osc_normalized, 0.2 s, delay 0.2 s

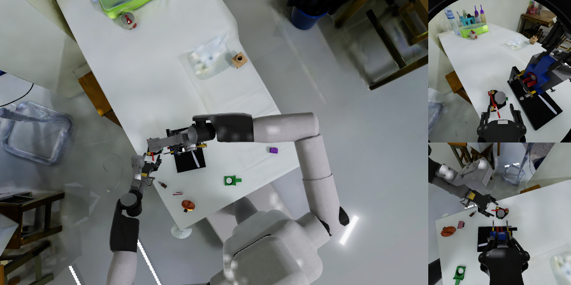R 499 87 214, 21 47 -86, 93 -37 2, 21. L 512 206 92, 51 -48 -71, -68 -73 0, 56. Camera 352 -34 1318, 5 -2 -100, -55 -84 -1

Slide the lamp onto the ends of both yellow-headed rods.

[-0.021, -0.043, 0.061, -0.003, -0.001, -0.002, 0.01, 0.000, 0.000, 0.000, 0.000, 0.000, 0.000, -0.58]
